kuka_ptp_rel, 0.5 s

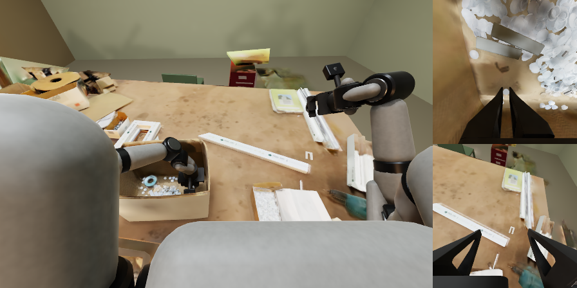R joints -8 30 18 -136 47 89 19, 553 -309 345, 75 -13 -65, 2 -98 21, 89. L joints -39 40 -65 -83 -67 -42 -48, 426 155 20, -1 -1 -100, -5 100 -1, 11. Torso joints 707. Base. Camera 62 58 659, 70 0 -72, 0 -100 0

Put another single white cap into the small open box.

L: PTP_REL {A1 -11.80, A2 10.96, A3 -1.88, A4 -13.04, A5 16.03, A6 -2.38, A7 -7.80}
L: GRIP(5.6)
